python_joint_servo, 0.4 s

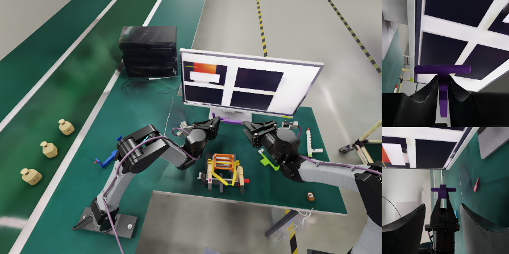R joints 42 110 60 41 13 82, 417 -51 180, 86 48 -17, -6 -24 -97, 46. L joints -43 128 62 64 -34 -105, 461 72 148, 99 -17 -2, 6 24 97, 12. Camera -141 80 869, 60 11 -79, 18 -98 0
right.servo_j([0.730, 1.928, 1.039, 0.719, 0.222, 1.428])
right.gripper.move(0.046)
left.servo_j([-0.758, 2.231, 1.091, 1.119, -0.590, -1.829])
left.gripper.move(0.012)

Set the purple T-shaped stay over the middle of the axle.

right.servo_j([0.730, 1.980, 1.107, 0.700, 0.214, 1.431])
right.gripper.move(0.045)
left.servo_j([-0.759, 2.231, 1.090, 1.121, -0.590, -1.829])
left.gripper.move(0.000)
